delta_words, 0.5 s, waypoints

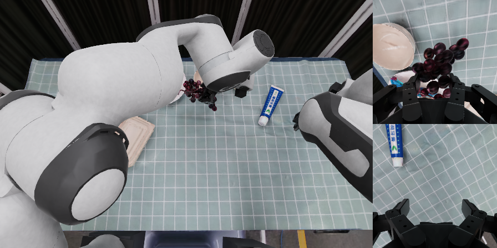R 376 663 220, 0 100 -1, 85 0 -53, 84. L 63 729 403, -35 93 13, -17 7 -98, 45. Camera 867, 0 93 36, 100 0 0

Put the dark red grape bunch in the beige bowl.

R right 0 tipaway 0 open 1 L right 12 down 23 away 126 cw 12 tipleft 10 close 40
